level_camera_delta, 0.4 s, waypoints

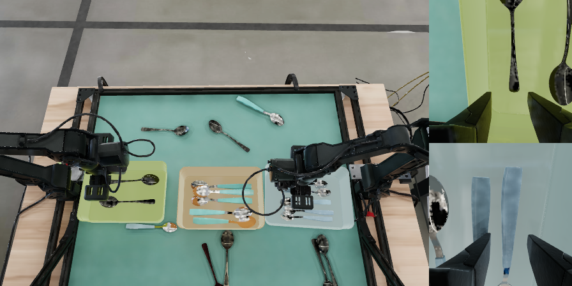R 235 988 315, 1 99 12, 5 -12 99, 30. L -335 914 326, 2 99 12, 0 12 -99, 30. Camera 1016, -2 91 42, 100 2 0

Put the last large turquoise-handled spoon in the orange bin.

R496445502500500500501 L500500500500500500501
